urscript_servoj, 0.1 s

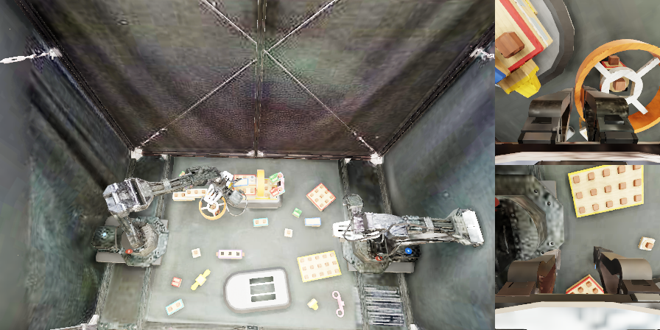R joints -2 -45 45 0 89 88, 2 -335 198, 0 0 -100, -1 100 0, 40. L joints 32 10 20 0 60 63, 196 156 75, 0 0 -100, -85 52 0, 6. Camera -219 19 1228, 44 2 -90, 3 -100 0
servoj([-0.0267, -0.7926, 0.7871, -0.0049, 1.5544, 1.5430]) # right
rq_move(62) # right
servoj([0.5660, 0.1704, 0.3501, -0.0007, 1.0457, 1.0910]) # left
rq_move(225) # left

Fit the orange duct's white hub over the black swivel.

rq_move(60) # right
servoj([0.5625, 0.1668, 0.3523, -0.0020, 1.0302, 1.0883]) # left
rq_move(255) # left
